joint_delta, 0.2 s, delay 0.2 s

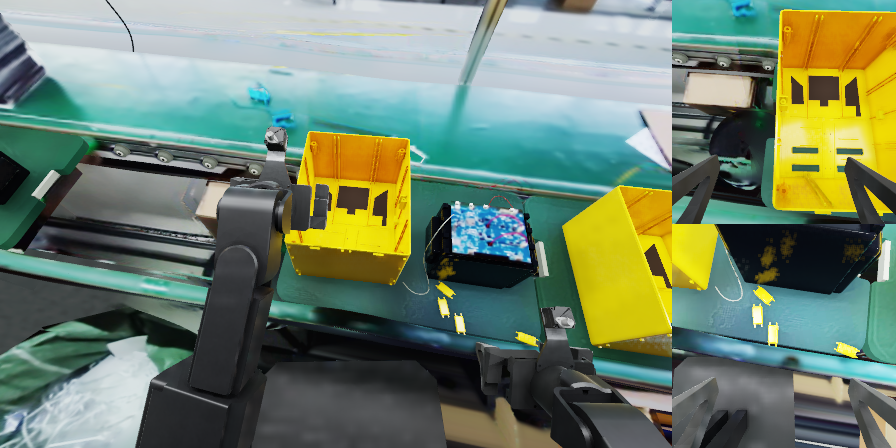R joints 22 50 55 -131 -34 -66 26, 268 -248 154, 56 -2 -83, -3 -100 0, 99. L joints 1 2 -15 115 -6 7 -78, 501 110 241, 63 -7 -77, -11 -99 0, 99. Torso joints 14. Base. Camera 217 27 667, 48 0 -88, -1 -100 -1

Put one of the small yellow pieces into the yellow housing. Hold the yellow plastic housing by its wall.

B520499502
